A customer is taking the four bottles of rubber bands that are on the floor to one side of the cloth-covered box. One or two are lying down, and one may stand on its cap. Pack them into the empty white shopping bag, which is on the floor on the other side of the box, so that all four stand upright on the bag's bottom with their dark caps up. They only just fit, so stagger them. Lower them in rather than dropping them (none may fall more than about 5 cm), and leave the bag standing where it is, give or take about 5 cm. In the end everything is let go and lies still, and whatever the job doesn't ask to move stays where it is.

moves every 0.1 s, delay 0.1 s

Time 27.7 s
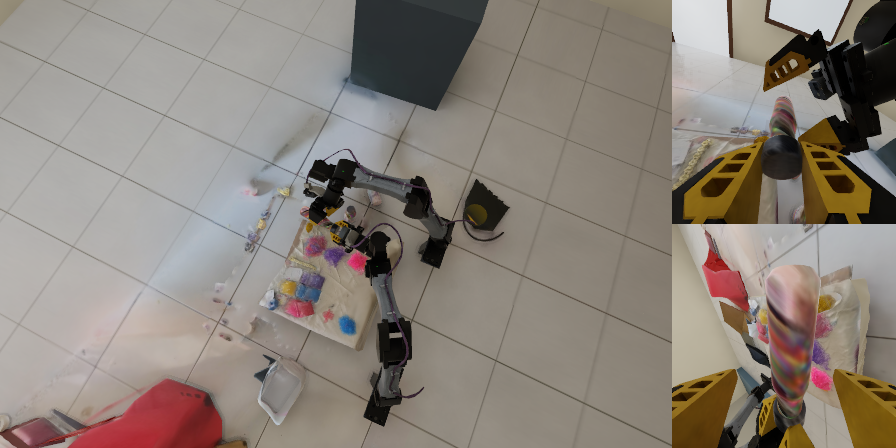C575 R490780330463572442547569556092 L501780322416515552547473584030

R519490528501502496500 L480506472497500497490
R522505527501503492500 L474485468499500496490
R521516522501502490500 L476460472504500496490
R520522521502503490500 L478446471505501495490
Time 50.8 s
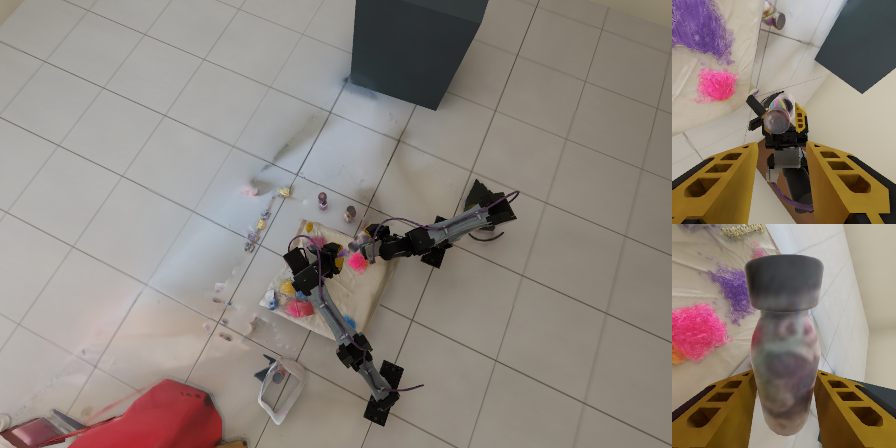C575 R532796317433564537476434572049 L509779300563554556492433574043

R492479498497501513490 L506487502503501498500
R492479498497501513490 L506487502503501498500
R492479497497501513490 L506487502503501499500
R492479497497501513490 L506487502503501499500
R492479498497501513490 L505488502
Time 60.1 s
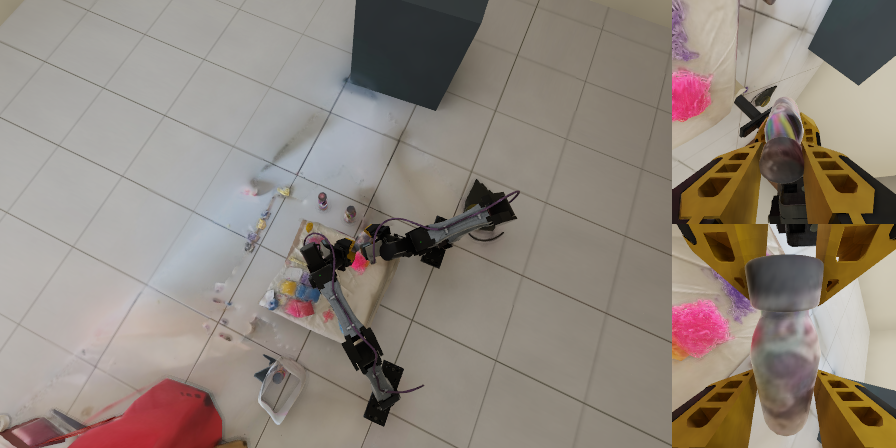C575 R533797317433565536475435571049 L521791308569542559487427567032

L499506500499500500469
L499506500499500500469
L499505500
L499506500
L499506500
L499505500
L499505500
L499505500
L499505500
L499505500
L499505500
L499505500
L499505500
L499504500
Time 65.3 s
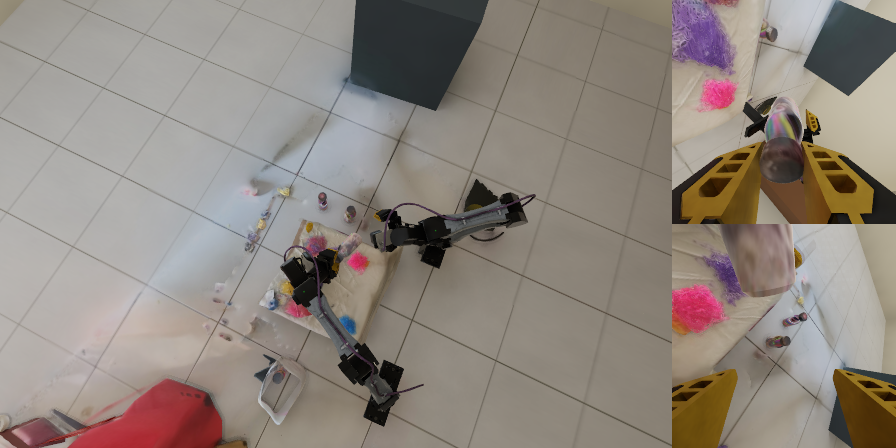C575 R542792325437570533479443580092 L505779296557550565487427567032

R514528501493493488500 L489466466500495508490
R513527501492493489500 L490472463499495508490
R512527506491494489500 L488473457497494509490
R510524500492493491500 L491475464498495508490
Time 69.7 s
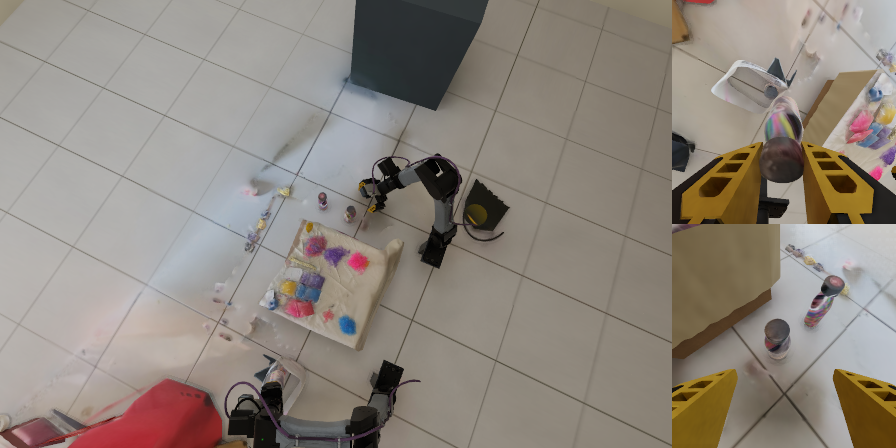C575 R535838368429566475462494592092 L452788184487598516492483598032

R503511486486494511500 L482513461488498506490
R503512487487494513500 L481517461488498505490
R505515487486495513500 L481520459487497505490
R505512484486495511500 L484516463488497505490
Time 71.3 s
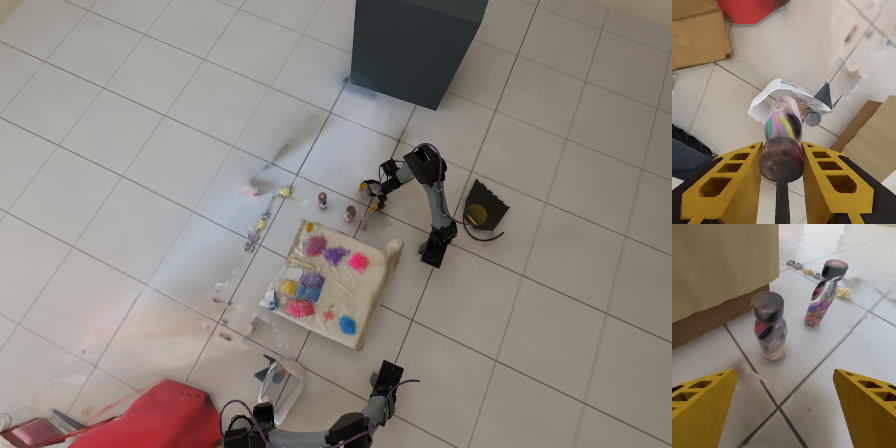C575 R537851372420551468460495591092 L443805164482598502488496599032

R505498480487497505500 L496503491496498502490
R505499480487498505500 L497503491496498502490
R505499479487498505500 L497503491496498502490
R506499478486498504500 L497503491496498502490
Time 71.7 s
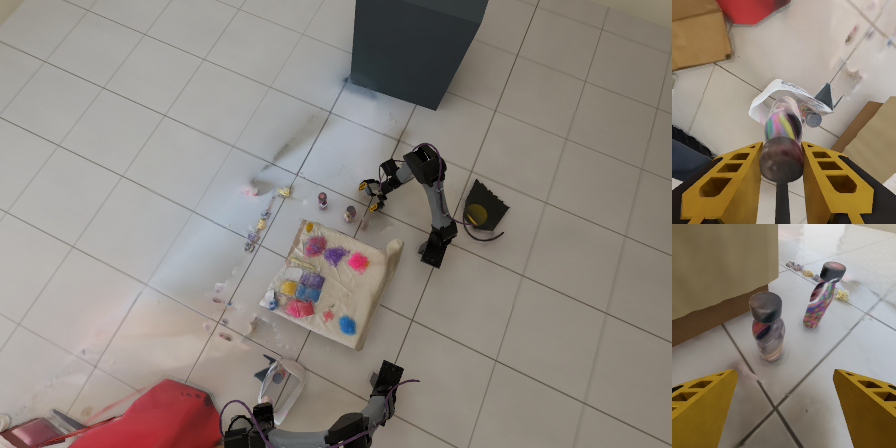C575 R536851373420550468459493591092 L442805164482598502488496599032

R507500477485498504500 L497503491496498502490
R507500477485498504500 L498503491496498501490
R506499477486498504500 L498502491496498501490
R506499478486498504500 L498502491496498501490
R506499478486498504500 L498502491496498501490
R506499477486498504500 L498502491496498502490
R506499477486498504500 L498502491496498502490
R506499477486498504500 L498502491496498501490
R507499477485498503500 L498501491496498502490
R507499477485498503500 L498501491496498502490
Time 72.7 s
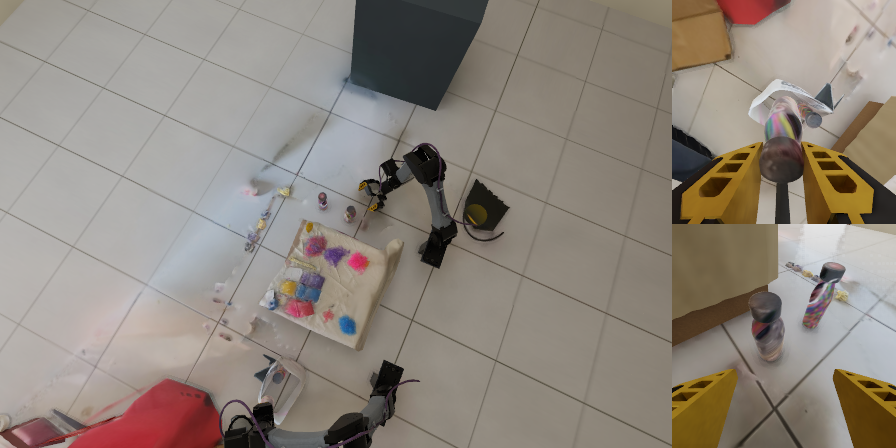C575 R536851373419550468459493591092 L442806164482598502488496599032

R506499479487498503500 L498501491496498502490
R506498480487498503500 L498501491496498502490
R506498480488498503500 L498501491496498502490
R506498480488498503500 L498500492496498502490
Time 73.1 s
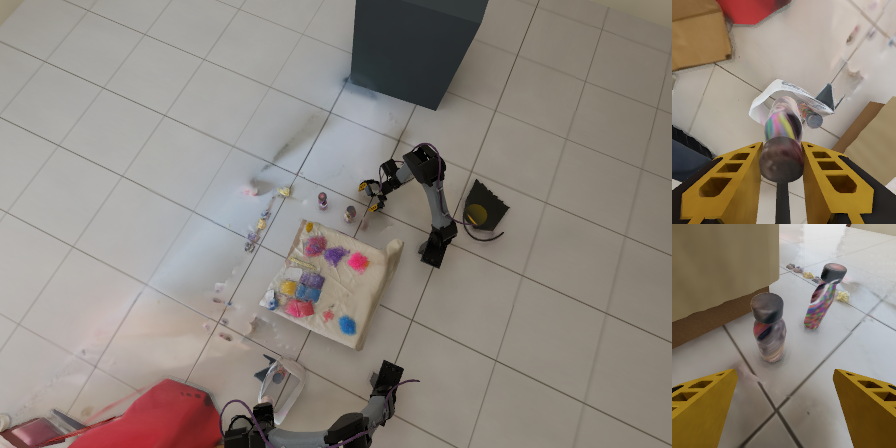C575 R536851372419549467459493591092 L442806164482598501488497599032

R506498481488498503500 L497498493497498502490
R506498481488498503500 L498497496
R506498481488498503500 L498497498
R506498480488498502500 L499497498
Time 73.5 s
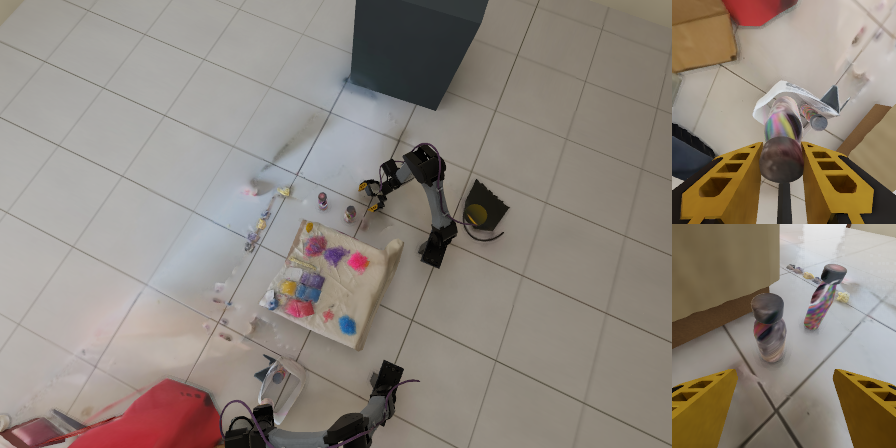C575 R536851372419549467459493591092 L442807162481598498487499599032

R506499480487498502500 L499497498
R506499481487499502500 L499497499
R504501479487499503500 L499500498499499500490
R502502478487498504500 L500502497
R500504477487498504500 L500505497500499499490
R499504477487498505500 L500508496500499498490
R498502479488499505500 L500509496
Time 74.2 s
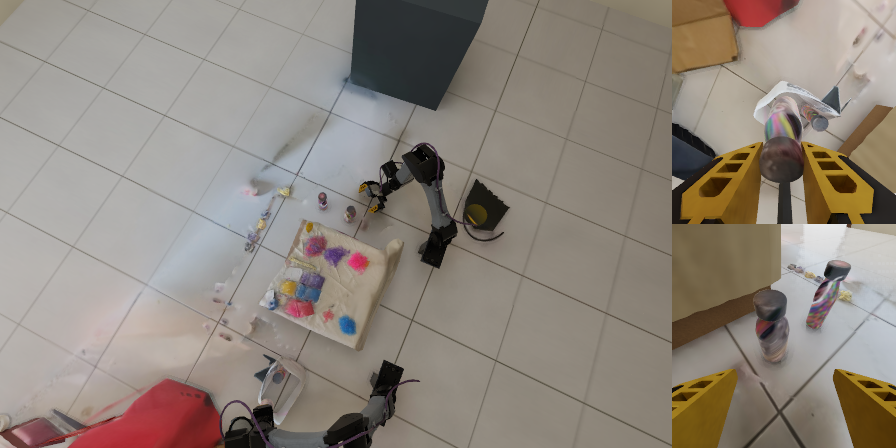C575 R537853371419548466459495591092 L442807162481598498487500599032

R497501478488498505500 L500510497500499497490
R497501477488498505500 L499509497
R497503475487498505500 L499509497500499498490
R498504475487498505500 L499509496
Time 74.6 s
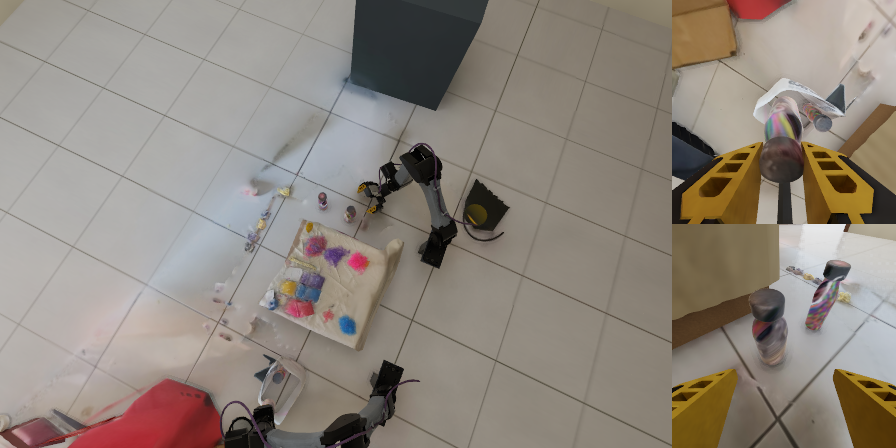C575 R535854371418546467460494591092 L442810161484599498486500599032

R499503475487498504500 L499507497500499499490
R499502476488497504500 L499508498500499498490
R499502476488497504500 L501510499500499497490
R499503475488497505500 L501512499500499497490
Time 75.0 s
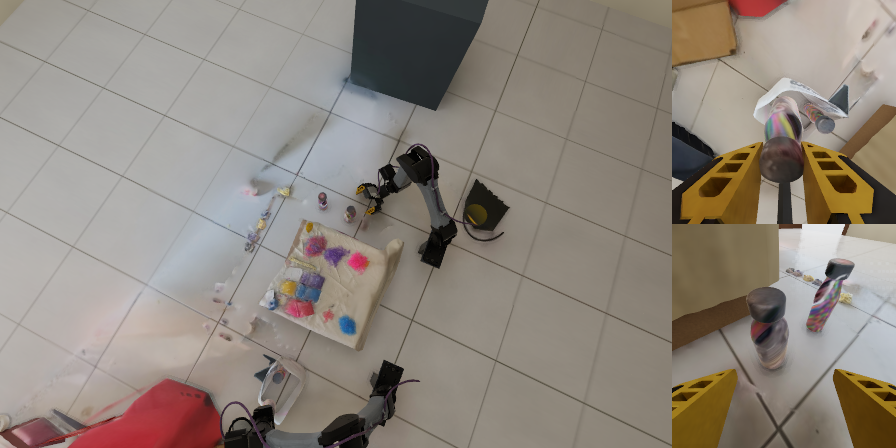C575 R533856370417544467460494592092 L442812160485599498485500599032

R499503475488497505500 L501511499500499497490
R500502476488497504500 L501508499
R500501477488497504500 L501509499500499497490
R500501477488497504500 L501509499500499497490
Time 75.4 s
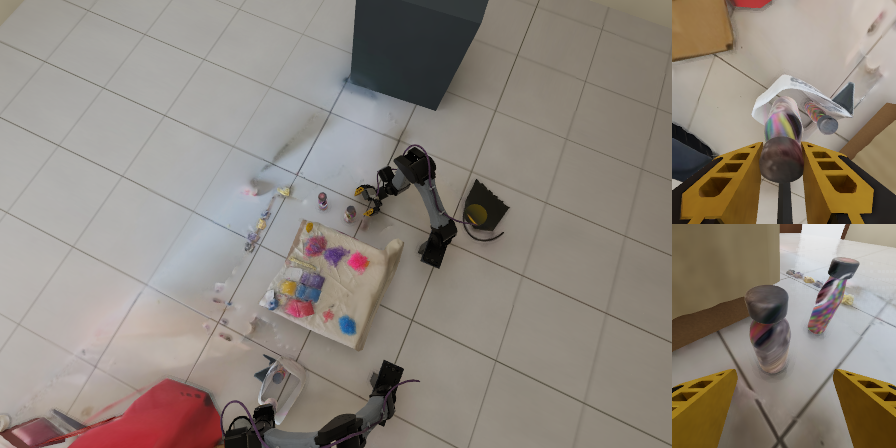C575 R531858369416542466461494592092 L442815160488599499485500599032

R500503476488497504500 L502511499500499497490
R500503475488497504500 L502510500500499497490
R501502476488497503500 L501508499
R501502476488496503500 L502509499500499497490
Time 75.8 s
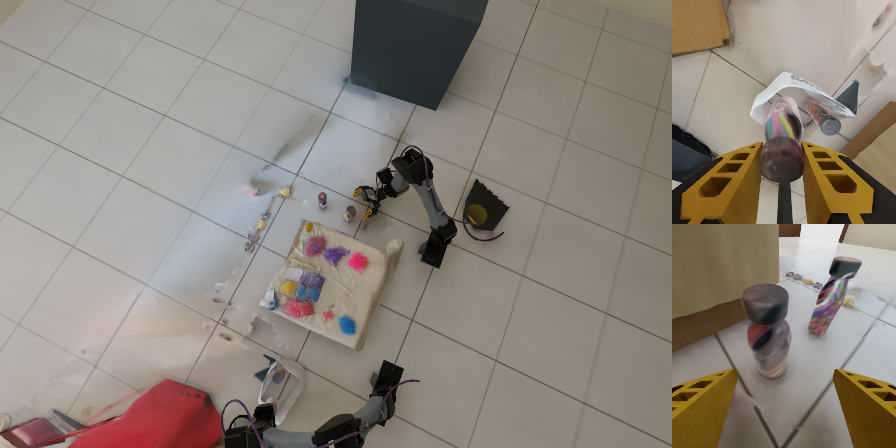C575 R530859368415540466461495592092 L443817160490599499485500599032

R501502477489496504500 L503510500500499496490
R500504476489496504500 L503511500500499496490
R499504477489496504500 L503511500500499496490
R500502478489496504500 L503508500500499497490
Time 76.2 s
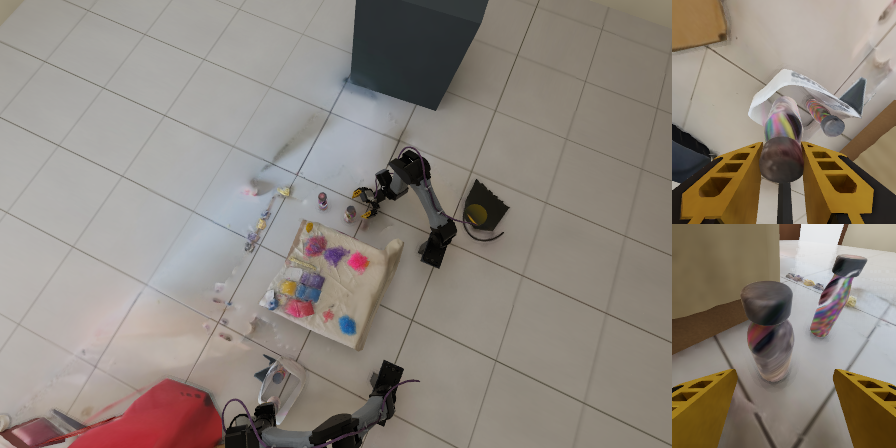C575 R529861366414538466462496592092 L443820160492600499485500599032

R500501479490496504500 L503508500500499497490
R499501480490496504500 L503509500500499497490
R499502480490496504500 L504511500500499496490
R499502479490495504500 L504512500500499495490
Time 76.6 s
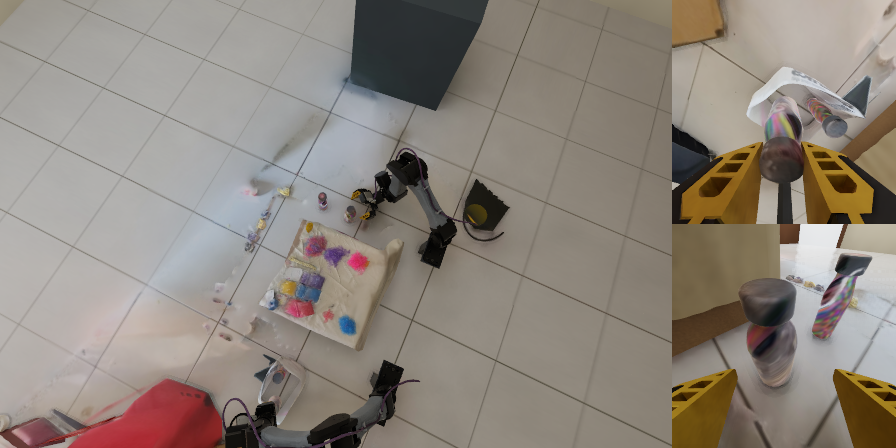C575 R527862365413536466462496593092 L444822160494600500485500599032

R500501481491495503500 L504510500500499496490
R499501482491495504500 L503509499500499497490
R498501482491495504500 L501508499
R498504480491495504500 L502510498
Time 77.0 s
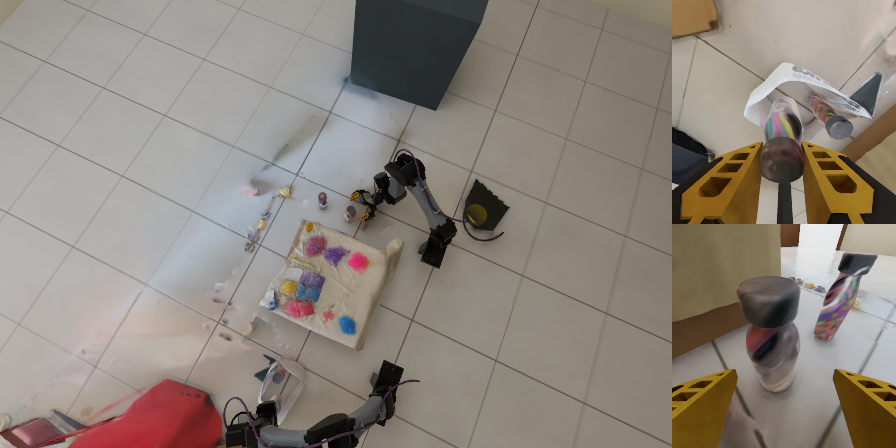C575 R526863364413534466462497593092 L444825160496600500485500599032

R499504479491495504500 L503512498
R498503480491495504500 L504513498
R498502482492495504500 L504514498
R499501483492495503500 L504512498
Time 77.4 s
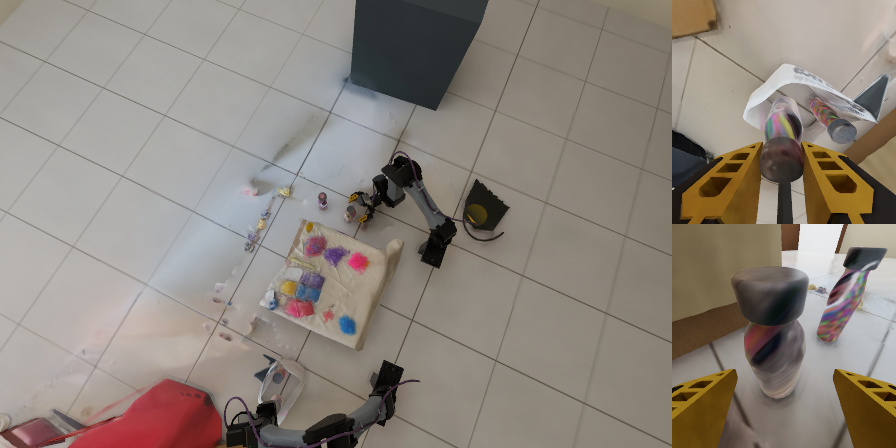C575 R524865363412532465462498593092 L444827160496600500485500599032

R500502482492495503500 L504512498
R500503481492495503500 L504512498
R500505480492495503500 L504513498
R499505480492495503500 L504514499500500497490
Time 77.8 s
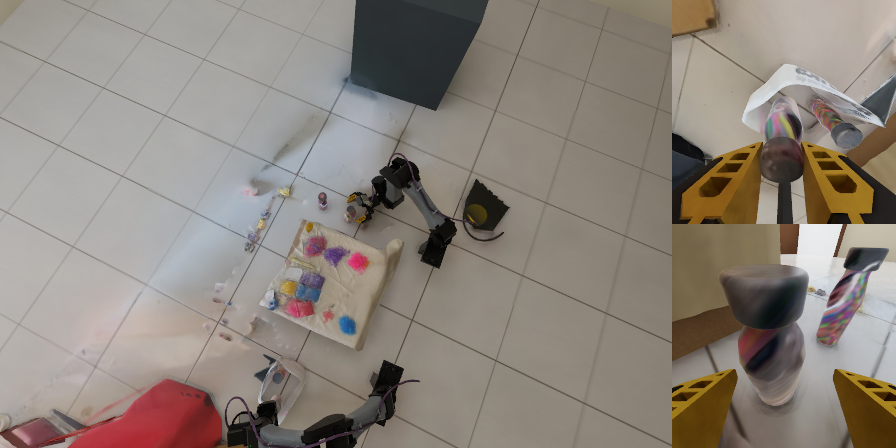C575 R523865362411530465463497593092 L444830159496600500485500599032

R499504481492495503500 L505514499500500497490
R499504482492495503500 L504514498500500497490
R500504482493495503500 L504511498500500497490
R502503483493494502500 L504511498
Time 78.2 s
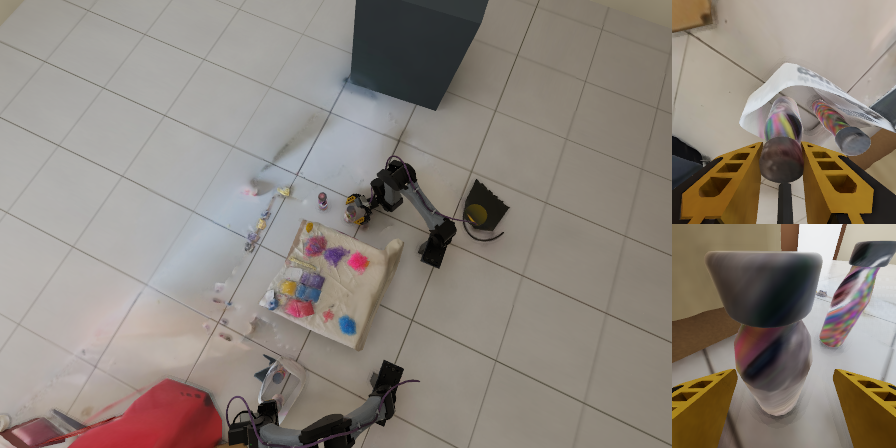C575 R521867361410527465463498593092 L444833159497600500485500599032

R504501484494494501500 L505511498
R505501485494494501500 L505512499
R506501484494494501500 L506514499
R506501484494494501500 L505514498
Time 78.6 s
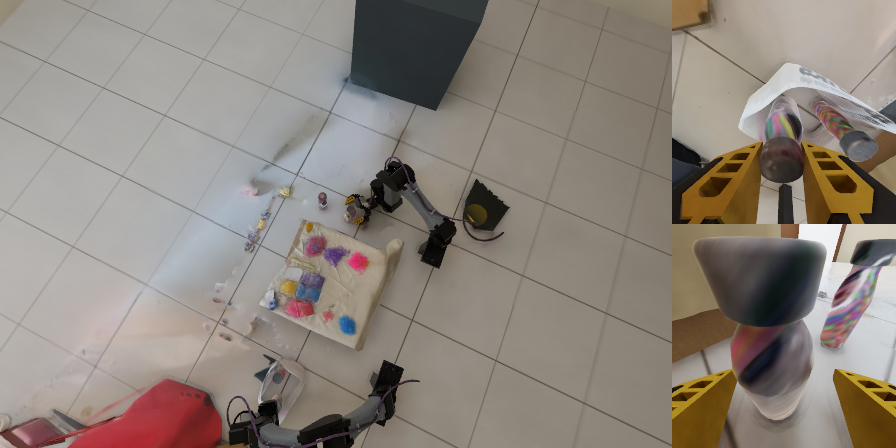C575 R520867361410527465463498593092 L444835159497600500485500599032

R506501484494494501500 L505514498
R506501484493495500500 L505514498
R506501484493495500500 L505514498
R506502485494495500500 L505514498500500497490
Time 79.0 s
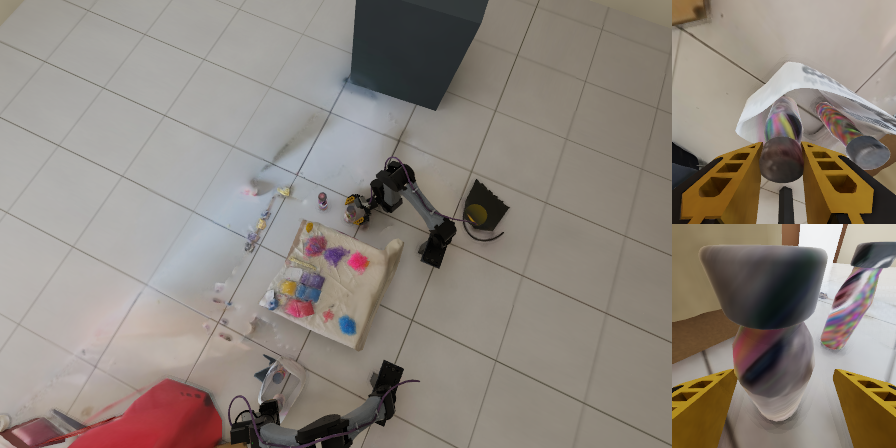C575 R520867361410526464462498593092 L444838158497600500484500599032

R505502486495495500500 L505514498500500497490
R505503486495495500500 L506513498
R505503486495496500500 L506513499
R505503487495496500500 L506513499
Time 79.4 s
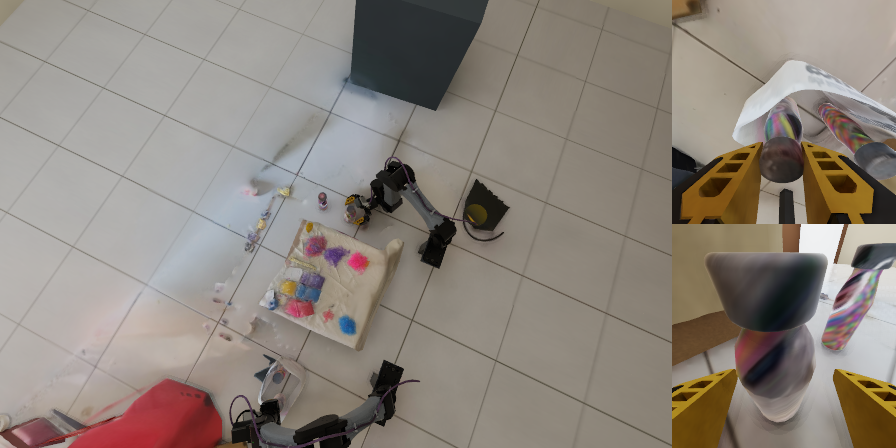C575 R520867360410525464462499593092 L445841158497600500484500599032

R505503487495496500500 L505514499
R505502488495496500500 L505514499
R505502488496496500500 L506514499
R505502488496496500500 L506514499
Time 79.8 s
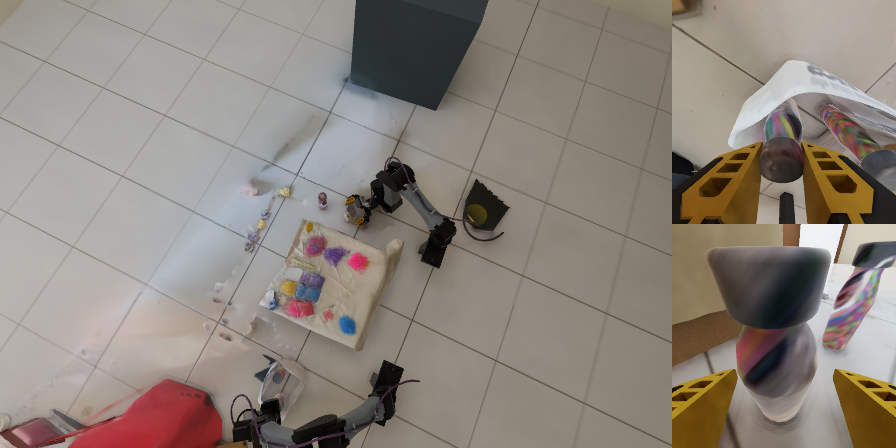C575 R520867360410525463462499593092 L444844158497600500485500599032

R505502488496496500500 L506515499
R505502488496496500500 L506515499
R505502488496496500500 L506515500500500497490
R505502488496496500500 L506514500
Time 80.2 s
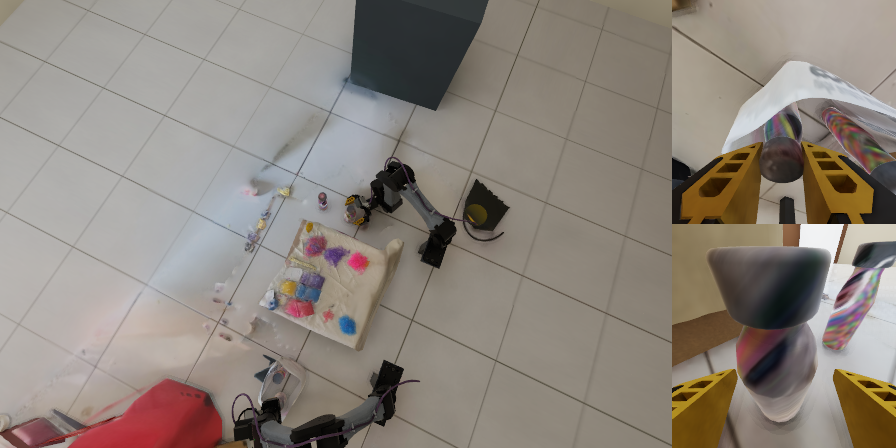C575 R520867360410525463462499592092 L444847157497600500485500599032

R505502489496496500500 L506514500500500497490
R504502491497497499500 L506514500
R503502494498498499500 L507514500500500497490
R502502495 L507515500500500497490
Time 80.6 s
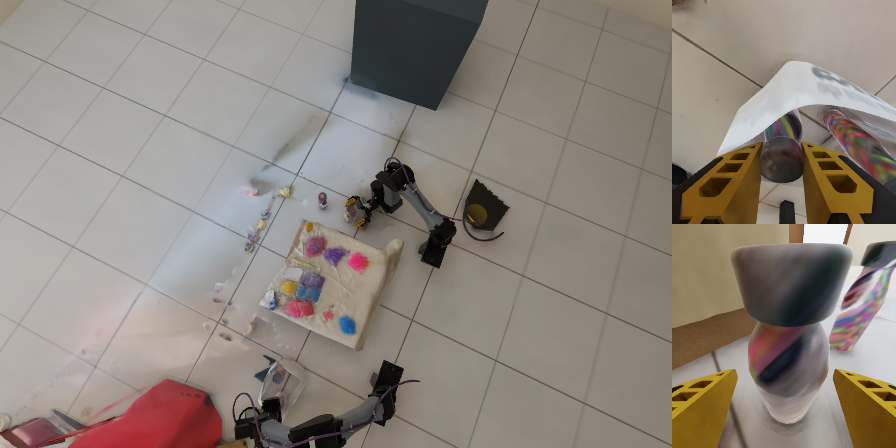C575 R521867358411524460459501591092 L444849157497600500485500599032

R502502496 L508516500500500497490
R502502496 L508519500500500496490
R502502497 L508522500500500496490
R502502497 L508525500500500496490
R502502497 L508524500500500496490
R502502497 L508527500500500496490
R502502497 L508530500500500496490
R500500500500500500500 L500500500500500500490
hold
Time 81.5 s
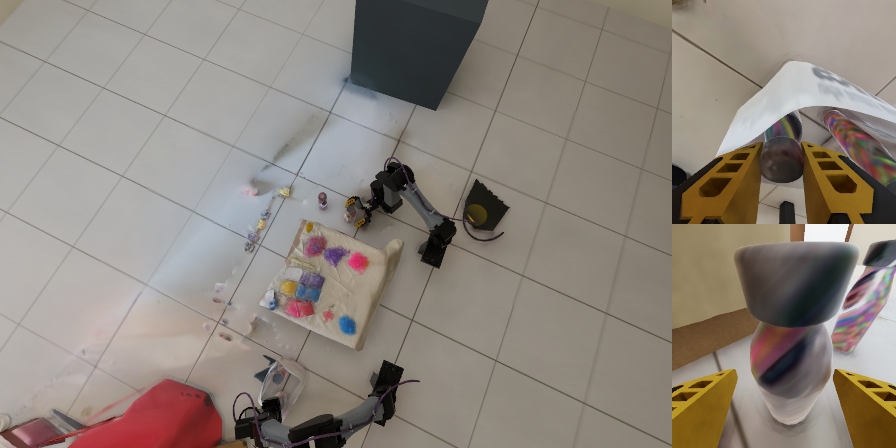C575 R521867358411523460459501591092 L444850157496600500485500599032

hold
hold
R500500500500500500460 L500501500500500500515
R500500500500500500460 L501501500500500500515
R500500500500500500460 L501501500500500500513
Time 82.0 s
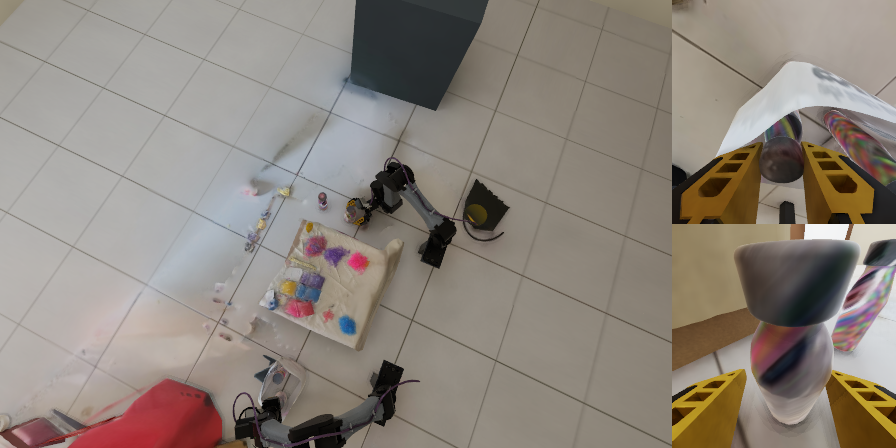C575 R521867358412523460459502591064 L444850157496600500485500599038

R500500500500500500460 L502502500
R500500500500500500460 L504501501
R500500500500500500460 L504501501
L504501501
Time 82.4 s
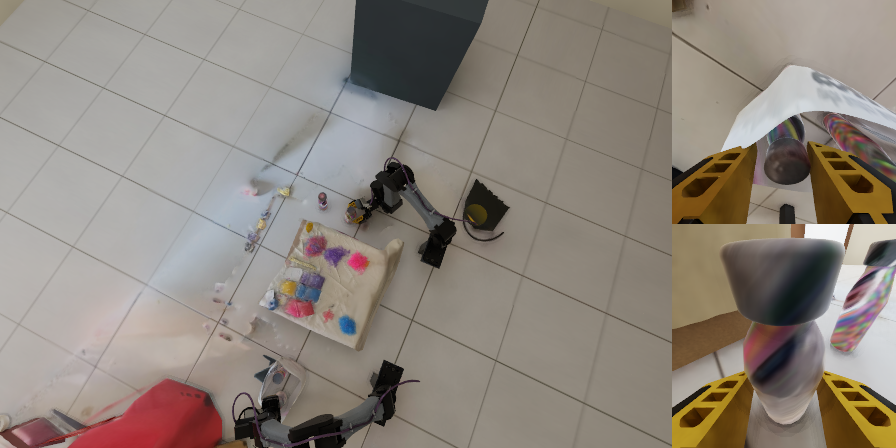C575 R521867358412523460459502591055 L443850157495600500485500599045

L504501501
L504501501
L504489501
L504476501
L503462507
L503449512501500499500
L500443514
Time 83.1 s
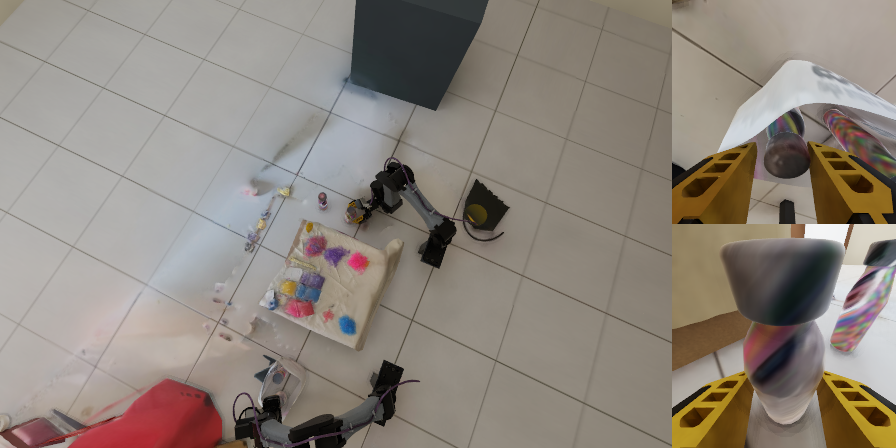C575 R521867358412523460459502591054 L445848157497600500485500599045

R499487501 L501437527502500501500
R499474501 L504436542504500501500
R495455503502501501490 L510436555506499500500
R489439507506501503490 L514436560506498500500
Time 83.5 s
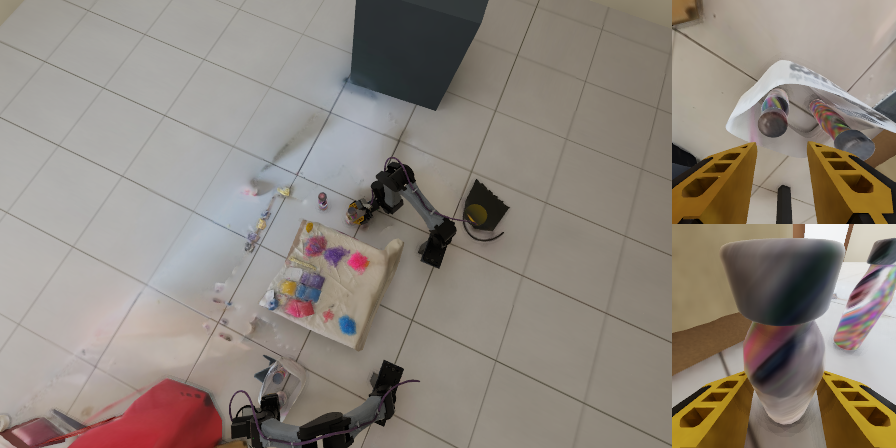C575 R523865356412524459459505591054 L445834164496600500487499599045

R481427510511502505490 L518439561508497499500
R477424509514504505490 L522442561508497499500
R479426505515507504490 L524445561509497499500
R480429502515508504490 L525444562509497499500
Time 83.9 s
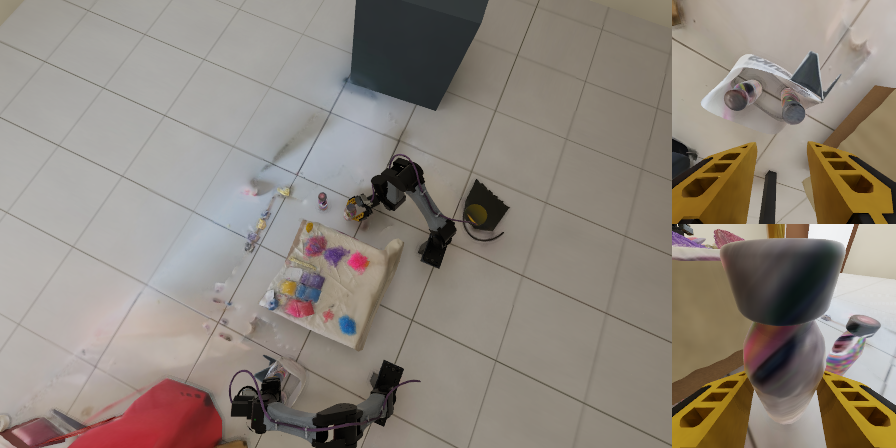C575 R519844355412524460458494590054 L448820182495600504489496599045

R482431501515510505490 L526444562510497500500
R483431501515512506490 L526443562510497500500
R484430499515514508490 L527443561510497501500
R485429498514515509490 L527442560511497502500
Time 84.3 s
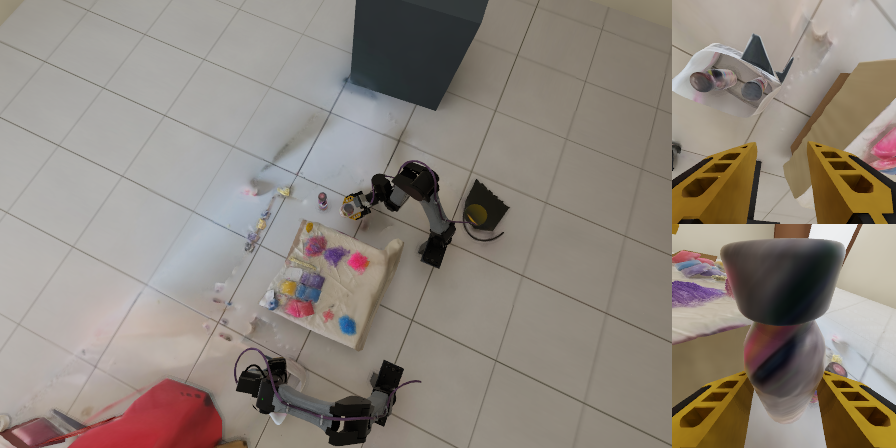C575 R514823351409524466461478589054 L454808200495599510492490599045

R486428496514516511490 L530443559511497502500
R486428495513517512490 L531443558512497501500
R485431488511517512490 L532443558512497501500
R485435483509517512490 L534443557512497502500
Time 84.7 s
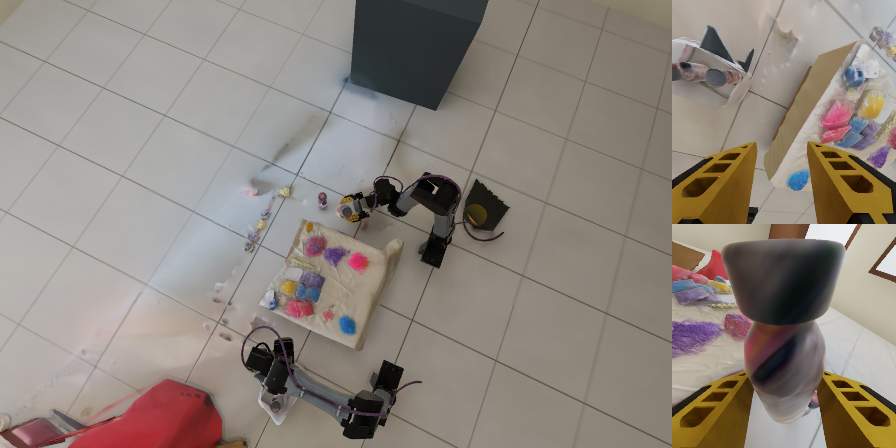C575 R510803344405518475470461587054 L460796219491598517494482598045

R484449481506516510490 L533448550512497501500
R484461482504516508490 L531451543512497501500
R484470485502516506490 L527454537511497501500
R489476497501515505490 L521463524509497500500
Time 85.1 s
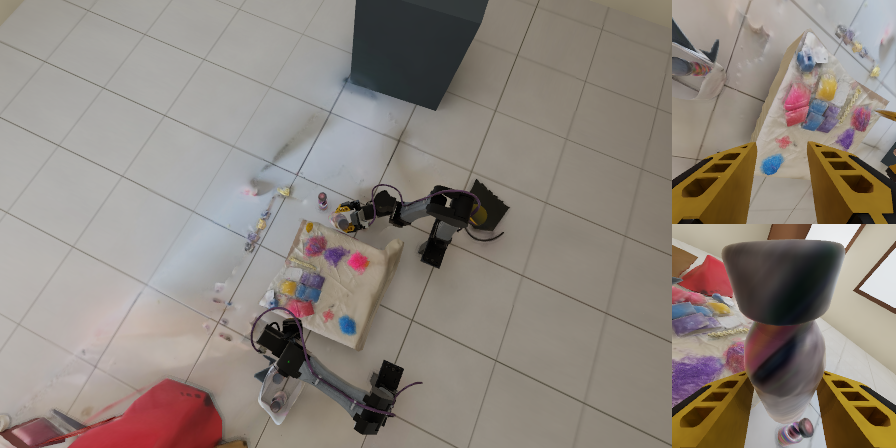C575 R504791330403514480476453585054 L468785235489596525496475597045

R486473497502515507490 L522463526509498501500
R481471492502514508490 L524460528510498501500
R476468484502513509490 L527455535512499502500
R479467491501511510490 L523460527511499502500
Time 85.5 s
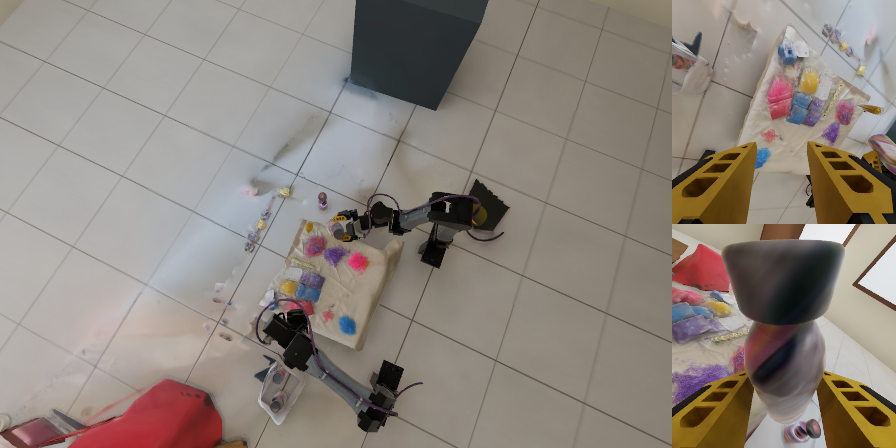C575 R500791320403517484478451584054 L473779245488595530497469595045

R478470495501513509490 L524460525511498501500
R477477493500513508490 L524459527511498501500
R473478484500513507490 L526455533512498502500
R478477489500511508490 L523461527511499502500
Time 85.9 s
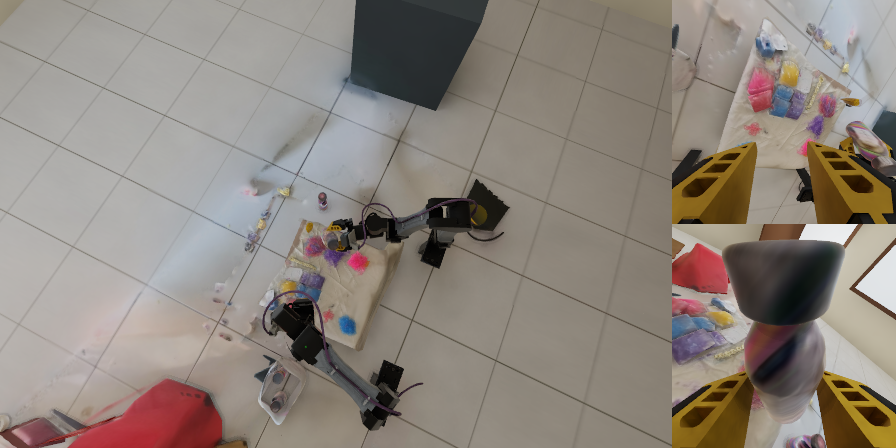C575 R496790313402516487480448583054 L477774251487593535497464593045

R480476490500512508490 L523465526510499501500
R479477489500513508490 L522465527511498501500
R477478484500513508490 L522461532512498502500
R481478487499511508490 L520467527510499502500
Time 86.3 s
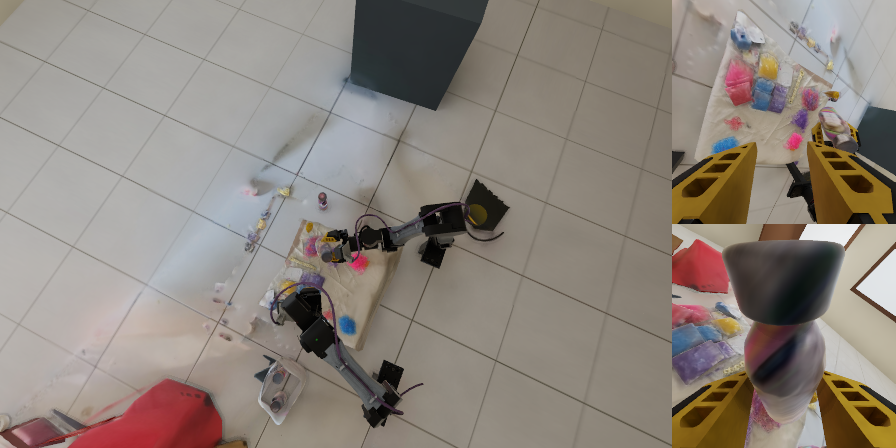C575 R491791303402517489482446582054 L482767260485590541498458591045

R485478493499511508490 L514476524509498501500
R486477498498512509490 L508485521507497501500
R486476498498511509490 L506488522507497501500
R487476497498510509490 L504489524508498502500
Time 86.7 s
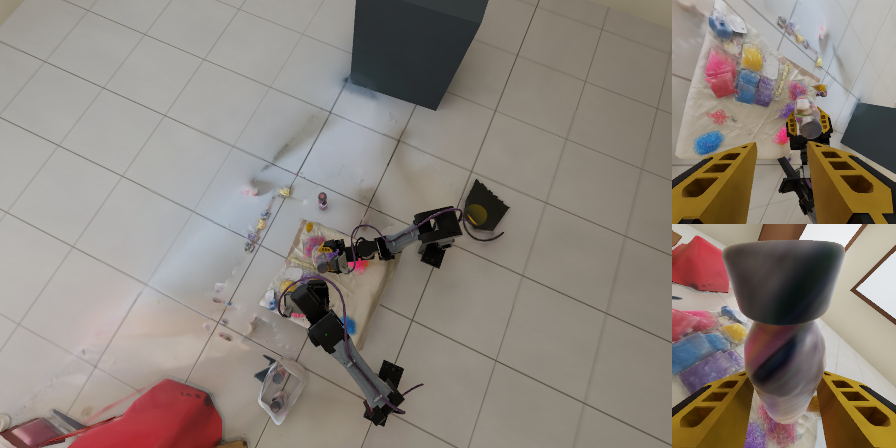C575 R488792295402517491483444581054 L487764266486588545499454589045

R489475498498509509490 L501490522507498502500
R489474501497509509490 L499491520507498502500
R489475503497509509490 L499492518506498502500
R489475503497509509490 L500491518506498503500
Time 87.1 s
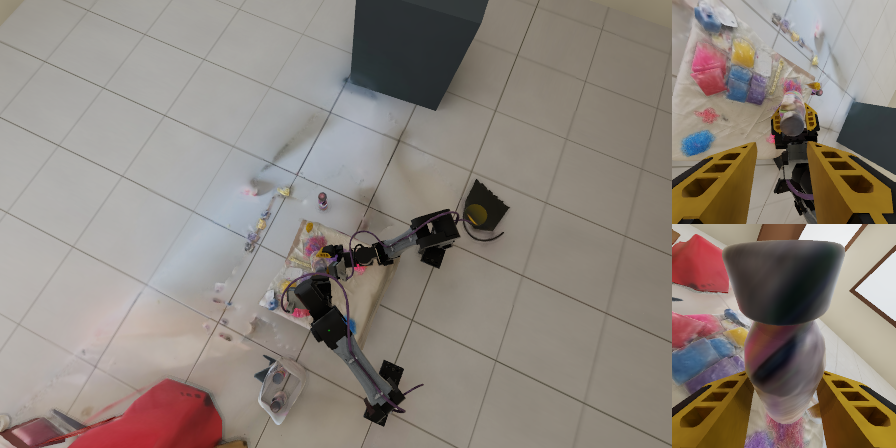C575 R487793291402517493484443581054 L489763270486587548498452588045

R490476502497509508490 L500491518506498503500
R490476501497508508490 L500492518505499502500
R491475504497508508490 L499493515505499502500
R491475507497508509490 L498493513504498502500
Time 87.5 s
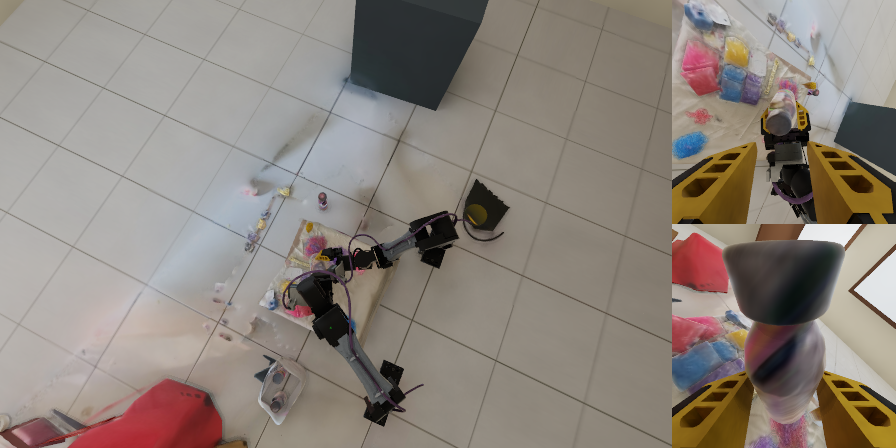C575 R486793289402517494485443581054 L489764272485586549498450587045

R492476510497508508490 L498490511505498502500
R492475509497508508490 L499490510505499502500
R492474509497507509490 L499490510505499502500
R492474509496507509490 L499490510504499502500
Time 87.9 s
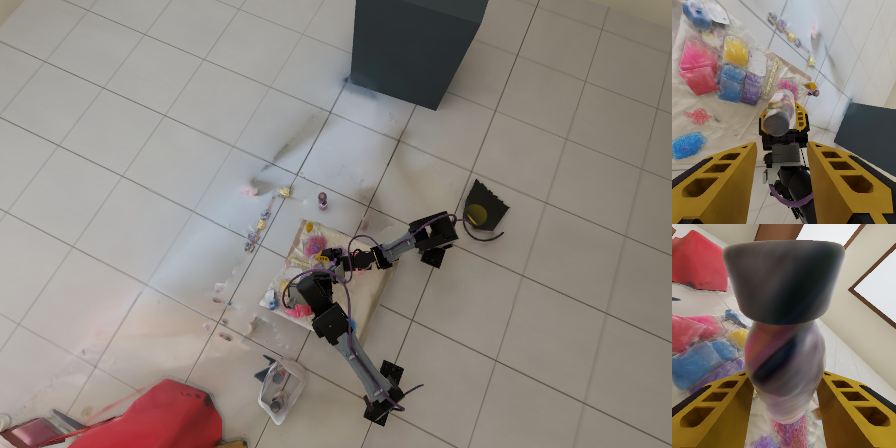C575 R486793289402517495486443581054 L489764273485586549498450587045

R492474508496507509490 L499490509504499502500
R492474508496507509490 L499490509504499502500
R492473508496507509490 L499490509504499502500
R492473508496507509490 L499490509504499502500
R492473508496507509490 L499490509504499502500
R492473508496507509490 L499491509504499502500
R492473508496507509490 L499494506503499502500
R494476507497506508490 L499497504
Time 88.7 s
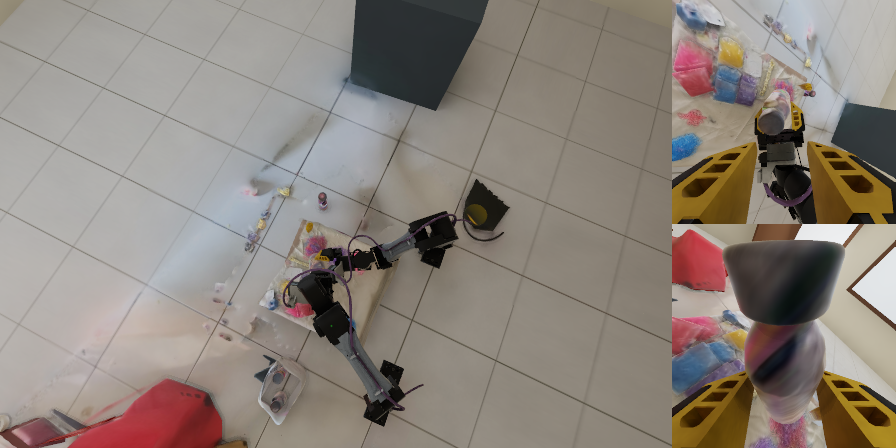C575 R485792289401515497489443581054 L489762275484584551498448585045

R497481506497504507490 L499498502
R499487504498502505490 L499498501
R499488502498501505490
R499489502498501504490
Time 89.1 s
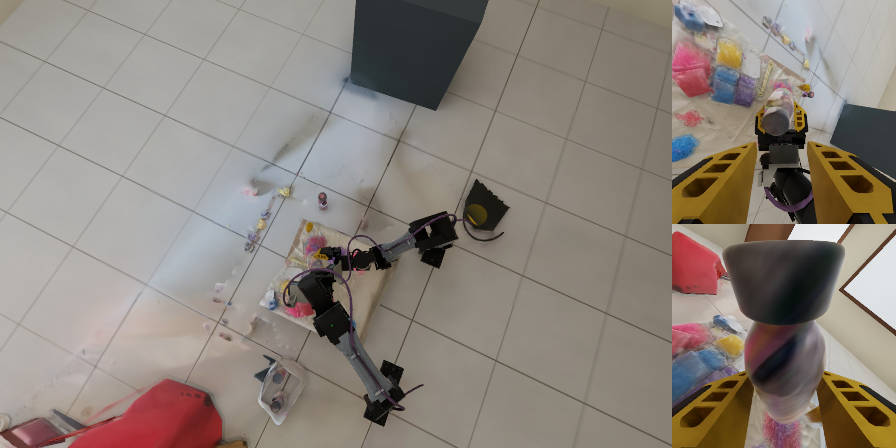C575 R484790290401513499492443582054 L489762275483584551498447585045

R499489502498501504490
R499490502498501504490
R499490502498501504490
R499490502498501504490
R499490502498501504490
R499490501498501504490
R499491501498501503490
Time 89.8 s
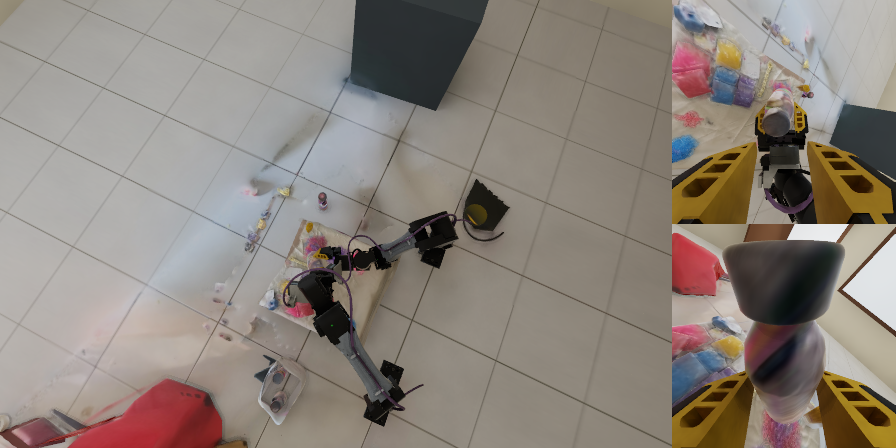C575 R484789290401512500493443582054 L489762275483584552498447585045

R500493501
R500495500
R500495500
R500496500 L500507502500500500540
